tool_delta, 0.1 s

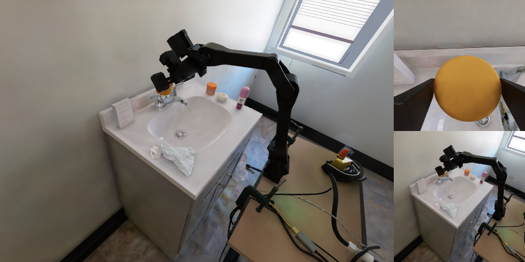R -74 361 669, -55 70 45, 62 -1 78, 70. Camera 519, 10 66 74, 99 -15 0

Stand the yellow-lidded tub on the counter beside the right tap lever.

R522582532505495492495
